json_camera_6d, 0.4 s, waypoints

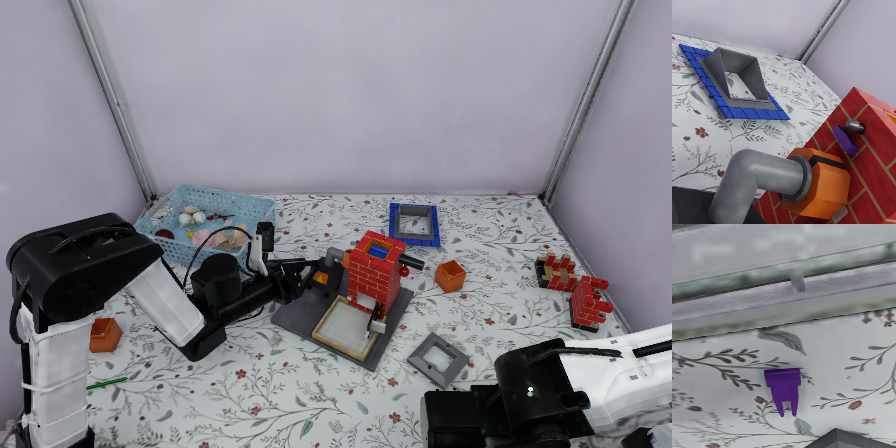R 209 301 573, 8 48 87, -98 -12 15, 55. L -57 81 765, 77 -37 52, 56 -1 -83, 49. Camera 678, -1 -77 -64
{"right": {"position": [0.209, 0.301, 0.573], "rotation": [-0.175, 0.871, -0.460, -0.981, -0.115, 0.155], "gripper": 0.055}, "left": {"position": [-0.057, 0.081, 0.765], "rotation": [-0.308, -0.930, -0.202, 0.559, -0.005, -0.829], "gripper": 0.049}}

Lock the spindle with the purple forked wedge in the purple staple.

{"right": {"position": [0.197, 0.306, 0.580], "rotation": [-0.147, 0.858, -0.492, -0.989, -0.117, 0.091], "gripper": 0.056}, "left": {"position": [-0.057, 0.081, 0.765], "rotation": [-0.308, -0.930, -0.202, 0.559, -0.005, -0.829], "gripper": 0.050}}
